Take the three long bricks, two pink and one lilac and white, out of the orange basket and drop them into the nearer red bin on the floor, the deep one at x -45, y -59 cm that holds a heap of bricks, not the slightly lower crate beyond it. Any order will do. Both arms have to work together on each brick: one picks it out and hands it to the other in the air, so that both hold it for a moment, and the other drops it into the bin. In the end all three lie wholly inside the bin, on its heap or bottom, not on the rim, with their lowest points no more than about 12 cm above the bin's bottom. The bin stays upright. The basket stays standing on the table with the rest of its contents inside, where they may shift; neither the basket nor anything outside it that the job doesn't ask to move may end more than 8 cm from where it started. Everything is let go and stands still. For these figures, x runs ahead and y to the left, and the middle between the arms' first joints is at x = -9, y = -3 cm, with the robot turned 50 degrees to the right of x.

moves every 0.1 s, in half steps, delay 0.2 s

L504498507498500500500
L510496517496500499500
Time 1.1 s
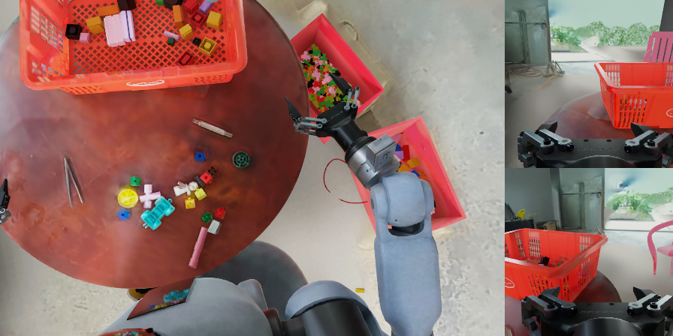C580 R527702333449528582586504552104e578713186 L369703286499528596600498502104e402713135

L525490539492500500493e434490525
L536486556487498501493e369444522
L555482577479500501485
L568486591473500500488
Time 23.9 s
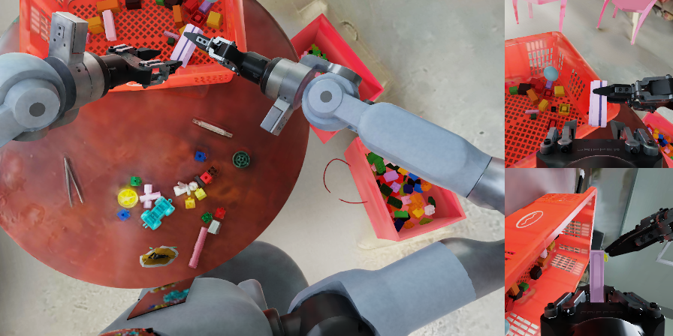C580 R470684346417522552469405491019e606644259 L465682337546573550585480452049e364611237

R598502468490512491490 L413570569488462514494
R618508463488514491490 L415574570486462513500
R624518463487516493490 L419578571488464514495
R624528464486516490490 L419580569488464514500
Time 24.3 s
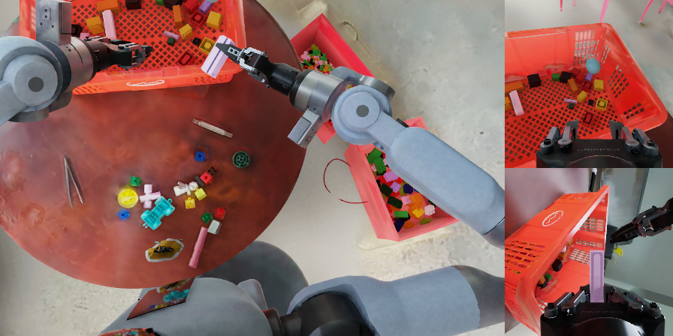C580 R485687342422530555464407499019e612652242 L449689346528580553595485473045e369606239

R621542468484516490490 L423590563489468512500e524558563
R618552471486516490490 L427592562491470510500e516578562
R616564471484516488490 L439604555490474506500
R617572475484518488490 L448606551490478506500
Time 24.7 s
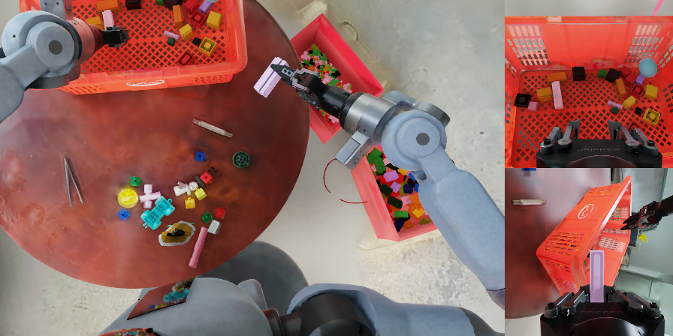C580 R511693334430541559458410514019e613666215 L432704360506586551600494498041e376612251

R615578477484518488490e480514431 L451600541492482506500e512590544
R613586476484518488490 L457592533495486505500e503596532
R608590479484516490490 L476578521496490499500
R604598478482516489490 L482560516498492501500
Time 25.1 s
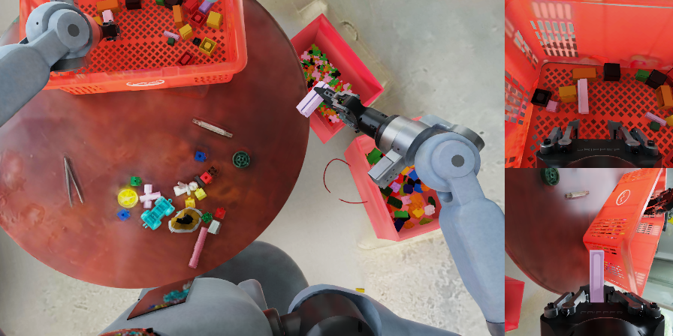C580 R536710327443555561453417530019e609670197 L418726372492588546599500516041e381629262

R604602480482518489490 L489538512
R598604477484516490490e499478485 L492528506e499536506
R596606478484516490490e505474497 L495516503e494532501
R596610478482516489490 L502510499
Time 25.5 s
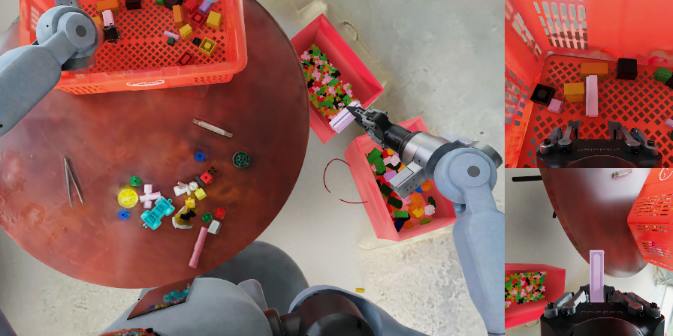C580 R554727324453565560451424543019e607670191 L415736375490589545598501520041e382637265

R591612481484514490490
R591612481484514490490
R589614483484516490490
R586612484486516490490e515490541
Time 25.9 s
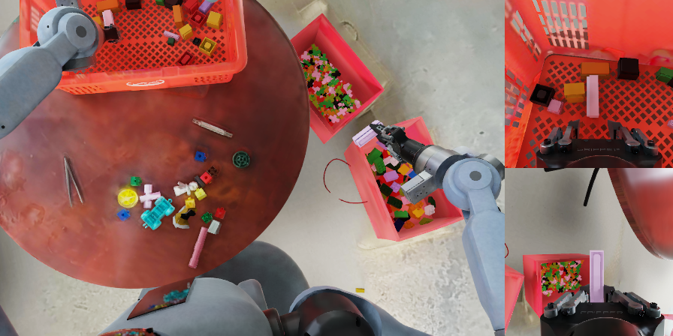C580 R575751319465575556451435558019e608666192 L415737376490589545598501520041e381641265

R583616481486514490490e515492549
R586620478484514488490
R581620479484514490490 Le496512499
R578620482484514490490 Le496512499
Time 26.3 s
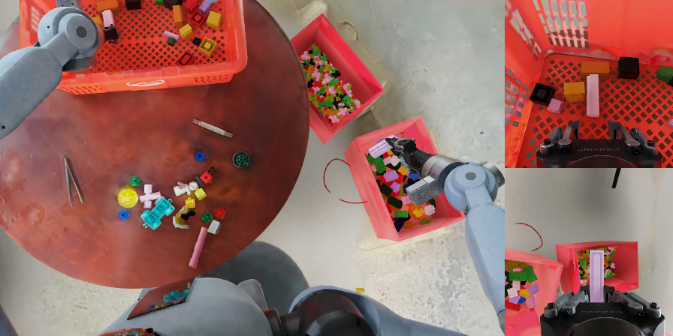C580 R592774316476583551454444569019e611666200 L415738375490589545598501520041e381641265

R576622484486514490490
R572624483486512490490
R568626484486512488490
R563624489488514489490
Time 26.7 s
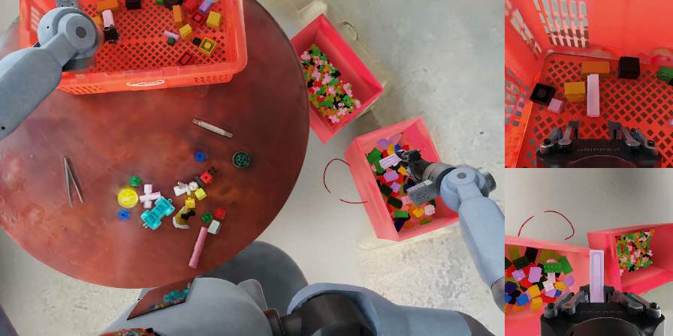C580 R606799312486589544457455578019e612672213 L414738375490589544598501520041e381643265

R552628490488514491490
R546634489487512493490
R536624494491512494490
R532616494491512494490
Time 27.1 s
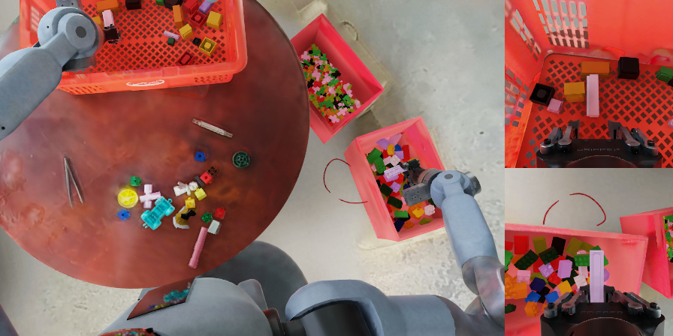C580 R617826309496593536461465585019e605690221 L415738375490589545598501520041e381643265

R524594494493508496490
R522574495495508497490
R518548494497506495490
R510532494
